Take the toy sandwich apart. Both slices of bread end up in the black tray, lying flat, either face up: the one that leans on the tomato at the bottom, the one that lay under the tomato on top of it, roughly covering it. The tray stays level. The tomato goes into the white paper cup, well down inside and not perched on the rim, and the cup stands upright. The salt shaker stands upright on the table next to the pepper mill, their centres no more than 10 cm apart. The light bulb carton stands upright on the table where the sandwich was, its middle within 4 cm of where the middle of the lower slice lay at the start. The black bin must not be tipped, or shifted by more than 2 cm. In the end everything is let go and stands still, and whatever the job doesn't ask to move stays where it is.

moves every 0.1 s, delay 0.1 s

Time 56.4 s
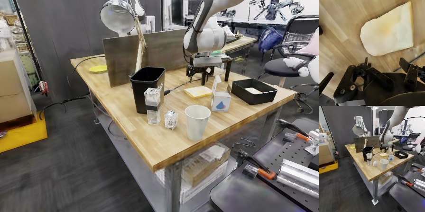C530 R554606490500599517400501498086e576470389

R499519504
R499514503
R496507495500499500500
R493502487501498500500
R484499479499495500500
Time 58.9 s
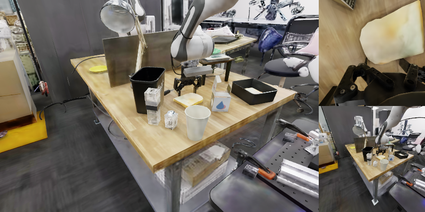C530 R535614467500600501404500471086e571471385

hold
hold
hold
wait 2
R500489503
R500478506
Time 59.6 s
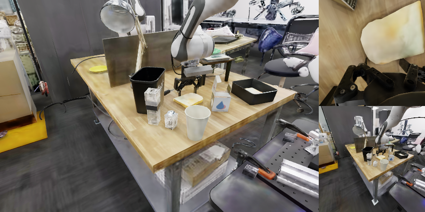C530 R535614467501600501404501471086e571470385

R503472499497495498500
R506476491495490496500
R508484486495487494500
R509488485495486493500
R509489484494485492500
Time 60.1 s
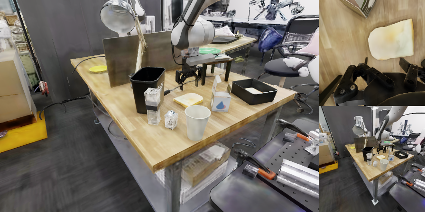C530 R537602464507600495410504457086e573463382

R509489486494485493500
R509488486494485493500
R510489485494484493500
R510488484494484493500
R510488483495485494500
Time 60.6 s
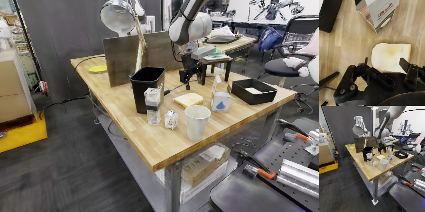C530 R543596456523597488428509432086e573460379

R511490483495485493500
R510492483494485493500
R509494484494485493500
R509495486494485494500
R510496485494485493500
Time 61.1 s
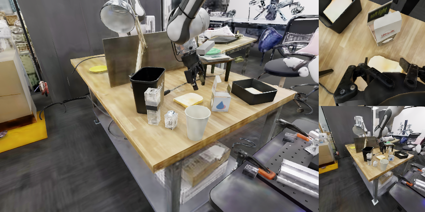C530 R548592447539591487451509413086e573457375

R508498485494485493500
R506500487495485494500
R506501489496487495500
R506501492496491496500
R504501494497493497500
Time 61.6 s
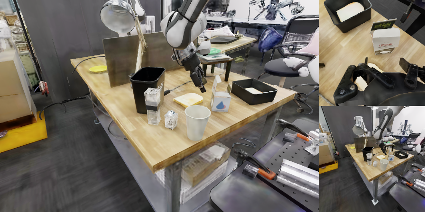C530 R553591440552585491476505403086e571456372

R502502495497494498500
R502504494498494497500
R502503494498494497500
R503503495497493497500
R502502496498496499500
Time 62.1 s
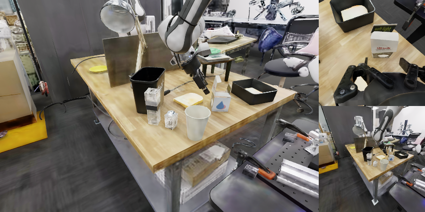C530 R555592437558581494487501401086e570456371

hold
R498501501
hold
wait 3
R506509499
R512517498
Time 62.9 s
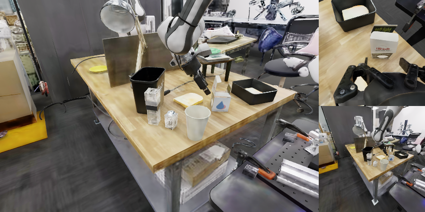C530 R555593437559581494490500401086e570456371

R510514498
R508510500
R507508499
R510512499
R506509500
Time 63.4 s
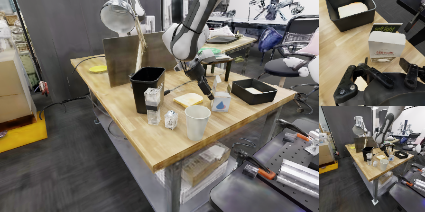C530 R560599436558581494489500401086e569458373

R503504501
R503503500
R505506500
R506507500
R505506500
